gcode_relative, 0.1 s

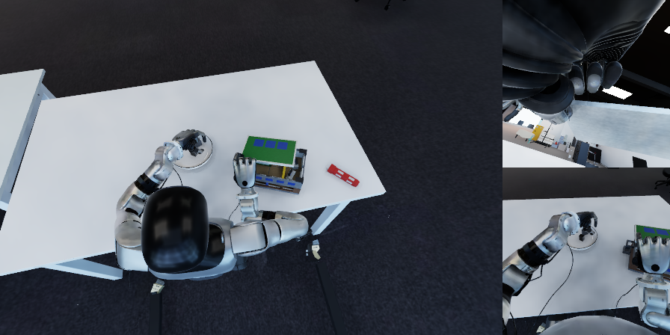R 287 -151 155, 90 -16 -40, -42 -12 -90, 7, tips -9 -87 129, -10 -106 128, 0 -81 80, 14 -82 76, 29 -85 72. L 382 -15 119, 2 -54 -84, 95 -24 18, 29, tips -7 72 134, -10 114 132, 0 80 80, 14 84 74, 31 84 74. Camera -142 -125 831, 50 -6 -87, -14 -99 0

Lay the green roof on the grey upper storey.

T1 G91 G1 X0.0 Y-1.1 Z-1.6 A0.6 B-0.2 C-0.3 S0.0
T2 G91 G1 X0.0 Y0.0 Z0.0 A0.0 B0.0 C0.0 S32.4
